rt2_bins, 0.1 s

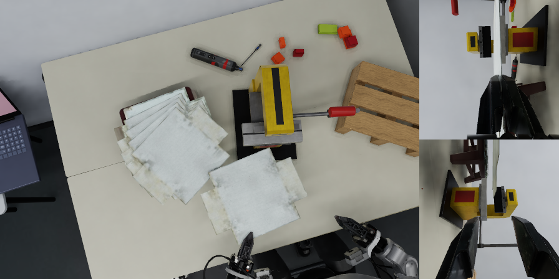R 194 -74 164, 76 65 1, -1 0 100, 35. L 217 180 178, 82 -58 -2, -1 2 -100, 2. Camera 350 260 1261, 14 -4 -99, -26 -97 0

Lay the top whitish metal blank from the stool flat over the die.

0 128 128 128 128 128 128 148 130 117 126 128 128 125 255
